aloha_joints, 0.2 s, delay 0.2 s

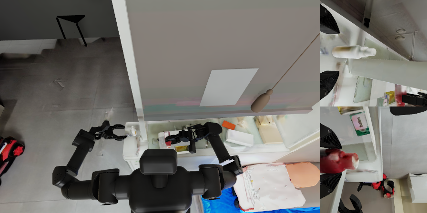R joints -17 -39 18 -94 31 -71 54, 343 -77 108, 0 80 -60, 4 60 80, 45. L joints -13 61 -24 -93 32 5 -59, 440 242 86, 22 -82 -53, -96 -27 0, 69. Camera -130 4 1331, 53 -3 -85, -5 -100 0
[-0.218, 1.072, -0.413, -1.619, 0.555, 0.086, -1.032, 0.66, -0.303, -0.678, 0.317, -1.639, 0.549, -1.239, 0.948, 0.42]

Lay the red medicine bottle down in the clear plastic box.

[-0.218, 1.072, -0.411, -1.620, 0.555, 0.086, -1.031, 0.66, -0.303, -0.660, 0.312, -1.653, 0.610, -1.243, 0.950, 0.30]
